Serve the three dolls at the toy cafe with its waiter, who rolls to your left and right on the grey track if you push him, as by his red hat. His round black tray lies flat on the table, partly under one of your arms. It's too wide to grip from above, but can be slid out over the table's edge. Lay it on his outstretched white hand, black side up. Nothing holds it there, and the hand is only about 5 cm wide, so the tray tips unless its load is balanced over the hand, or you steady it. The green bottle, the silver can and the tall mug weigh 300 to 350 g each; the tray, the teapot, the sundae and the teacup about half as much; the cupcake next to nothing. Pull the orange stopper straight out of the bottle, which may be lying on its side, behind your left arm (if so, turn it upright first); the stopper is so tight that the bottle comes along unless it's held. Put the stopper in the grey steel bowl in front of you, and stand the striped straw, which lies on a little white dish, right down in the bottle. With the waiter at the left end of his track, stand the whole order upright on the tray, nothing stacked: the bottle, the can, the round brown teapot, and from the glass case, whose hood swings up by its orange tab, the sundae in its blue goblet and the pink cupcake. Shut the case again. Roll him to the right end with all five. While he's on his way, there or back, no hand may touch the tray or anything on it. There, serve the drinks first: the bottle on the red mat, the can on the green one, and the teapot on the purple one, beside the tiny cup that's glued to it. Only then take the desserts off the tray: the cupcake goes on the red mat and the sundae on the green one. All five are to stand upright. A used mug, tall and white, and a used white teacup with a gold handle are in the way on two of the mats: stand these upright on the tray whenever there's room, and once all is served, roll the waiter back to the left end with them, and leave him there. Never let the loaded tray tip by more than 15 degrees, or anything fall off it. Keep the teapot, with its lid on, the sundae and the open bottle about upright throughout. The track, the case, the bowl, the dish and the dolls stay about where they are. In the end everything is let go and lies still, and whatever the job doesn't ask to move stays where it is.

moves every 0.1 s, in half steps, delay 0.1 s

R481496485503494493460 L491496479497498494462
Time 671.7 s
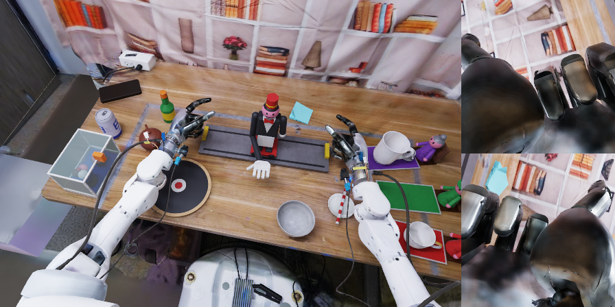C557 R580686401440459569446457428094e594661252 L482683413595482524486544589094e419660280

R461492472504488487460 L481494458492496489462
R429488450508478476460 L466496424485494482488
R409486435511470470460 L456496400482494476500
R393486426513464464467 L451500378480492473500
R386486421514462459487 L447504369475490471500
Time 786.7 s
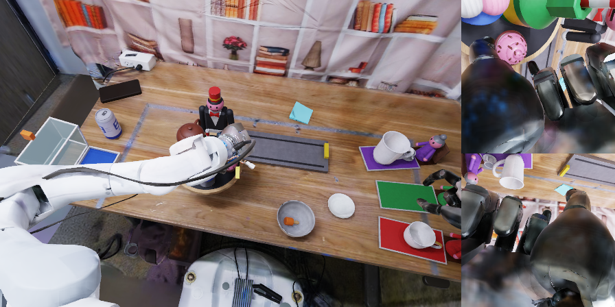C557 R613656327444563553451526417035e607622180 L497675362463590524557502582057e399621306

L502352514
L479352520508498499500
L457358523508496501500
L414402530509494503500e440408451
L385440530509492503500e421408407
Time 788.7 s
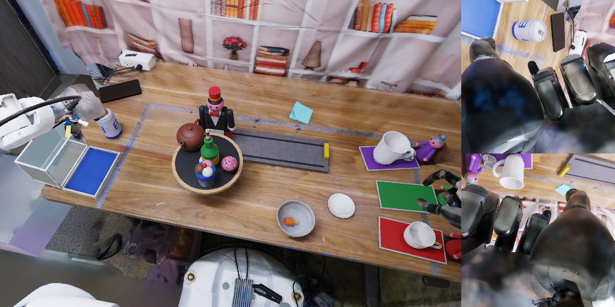C557 R613656327444563553451526417035e607622180 L395661379447582520536501593057e382626259

L367530515502490502500
L369528516502490502500
L369526516502490502500
L379524517502490502500
L389526513500490502500
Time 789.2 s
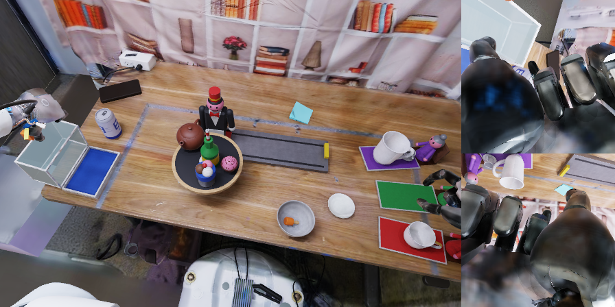C557 R613656327444563553451526417035e607622180 L365668383443580518529500596057e381624261

L419528513500494502500
L443528509
L474518504
L490506502
L499498504
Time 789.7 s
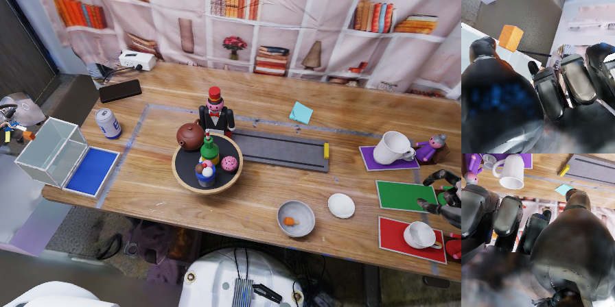C557 R613656327444563553451526417035e607622180 L346675385441579515525500597057e381620265

L498496502
L498496502
hold
hold
hold
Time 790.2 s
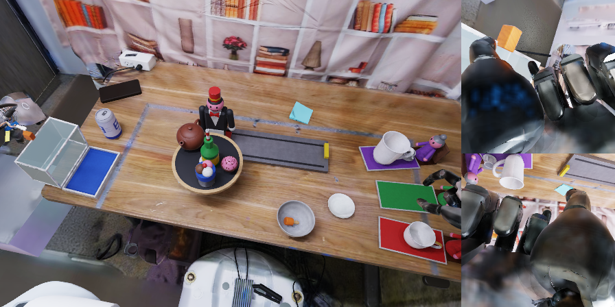C557 R613656327444563553451526417035e607622180 L346674385441579515525500597057e381620265

hold
hold
L492512501500498500481
L486520504500498500481
L484524502500500500494
L488520502
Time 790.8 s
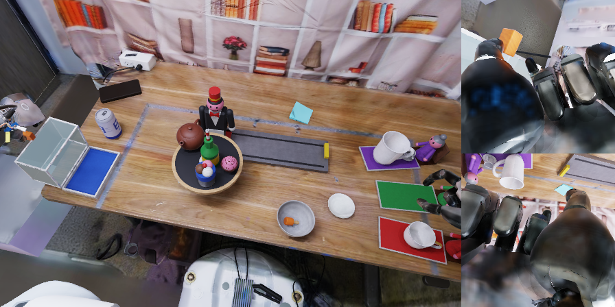C557 R613656327444563553451526417035e607622180 L345676386441579515524500597040e381620266

L488516502
L490514502
L490512502
L492514501498498498500
L492514501
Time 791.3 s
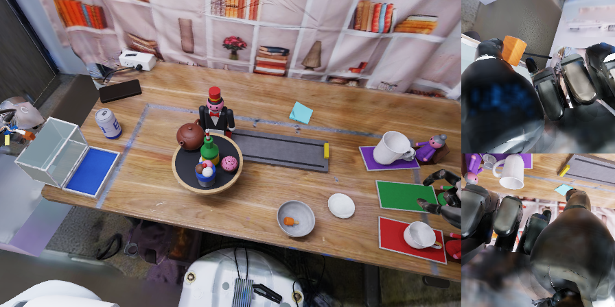C557 R613656327444563553451526417035e607622180 L342680386441579515525500597040e381620267

L496506501
hold
hold
hold
L500502500500500500472
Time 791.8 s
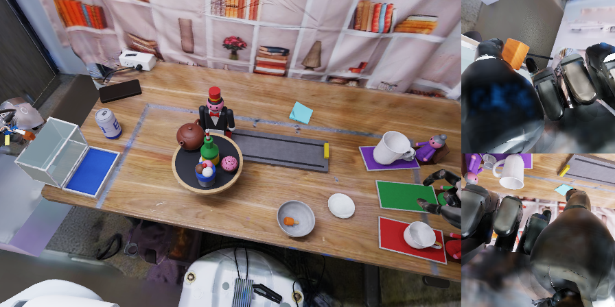C557 R613656327444563553451526417035e607622180 L341681386441580514524500597040e381619268

L500502500500500500472
L500500500500500500491
hold
hold
hold
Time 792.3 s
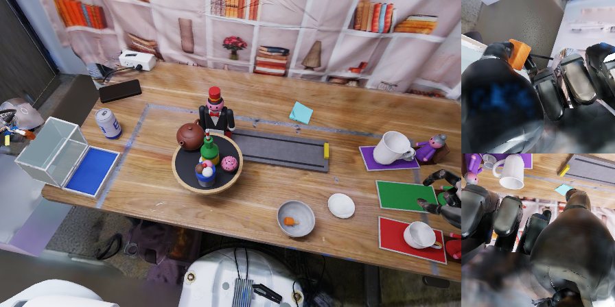C557 R613656327444563553451526417035e607622180 L341681386441580514524500597015e381620268

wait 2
L514492498500500502500
L527484494
L541476492502502502500
L549474490503502504500
L557476489
L561478490503502504500
